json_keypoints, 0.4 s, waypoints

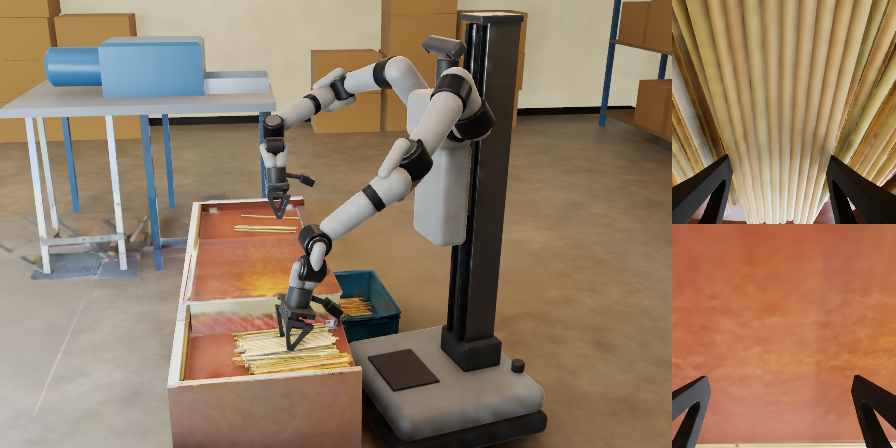R 393 -226 170, 2 12 -99, 22 97 13, 89. L 526 291 44, 28 0 -96, 3 100 1, 59. Camera 933 1690 857, -33 -88 -34, -94 35 0
{"right": {"points": [391.5, -240.8, 288.7, 381.6, -278.6, 162.9, 405.2, -173.0, 176.5]}, "left": {"points": [493.2, 290.9, 159.7, 527.6, 330.7, 44.8, 524.8, 251.3, 43.9]}}

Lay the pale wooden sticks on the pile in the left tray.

{"right": {"points": [391.6, -240.6, 288.7, 381.6, -278.8, 162.8, 405.3, -172.4, 176.5]}, "left": {"points": [493.4, 289.6, 159.2, 527.9, 326.7, 44.2, 525.1, 252.3, 43.5]}}
